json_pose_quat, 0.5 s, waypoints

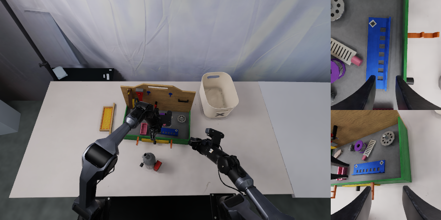R 270 -167 174, 63 35 -69, -10 -85 -52, 39. L 357 6 114, -1 -27 -96, -99 11 -2, 26. Camera -7 -1 988, 48 -3 -88, -2 -100 2
{"right": {"position": [0.270, -0.167, 0.174], "rotation": [0.238, -0.911, 0.133, -0.311], "gripper": 0.039}, "left": {"position": [0.357, 0.006, 0.114], "rotation": [0.093, 0.659, -0.740, 0.098], "gripper": 0.026}}

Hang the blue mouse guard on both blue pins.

{"right": {"gripper": 0.040}, "left": {"position": [0.355, -0.002, 0.066], "rotation": [0.097, 0.648, -0.751, 0.084], "gripper": 0.024}}
